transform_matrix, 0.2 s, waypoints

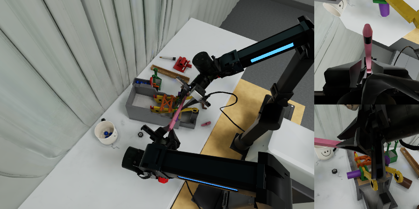R 330 70 248, 19 88 -44, -91 -1 -41, 20. L 312 180 268, 25 -86 -44, -90 -3 -44, 14. Camera 192 420 874, 30 -42 -86, -83 -56 -1
right matrix: 0.367 -0.911 0.189 0.330 -0.475 -0.009 0.880 0.070 -0.800 -0.413 -0.436 0.248; gripper: 0.020
left matrix: -0.367 -0.895 0.252 0.312 -0.509 -0.034 -0.860 0.180 0.779 -0.444 -0.443 0.268; gripper: 0.014

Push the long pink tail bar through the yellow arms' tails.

right matrix: 0.340 -0.917 0.209 0.326 -0.493 0.015 0.870 0.040 -0.801 -0.399 -0.447 0.257; gripper: 0.019
left gripper: 0.000
